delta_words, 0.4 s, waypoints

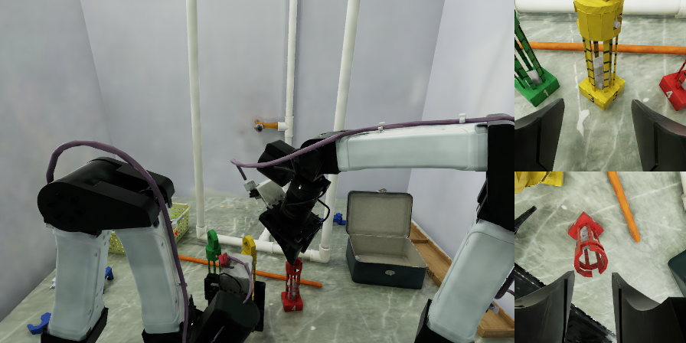R 81 371 508, -19 92 35, 66 -14 73, 34. L -31 471 485, 20 9 98, 98 1 -20, 64. Camera 520, 0 35 94, 100 0 0

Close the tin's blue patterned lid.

R right 25 up 40 away 5 tipaway 3 cw 3 tipleft 3 open 1 L right 0 tipaway 0
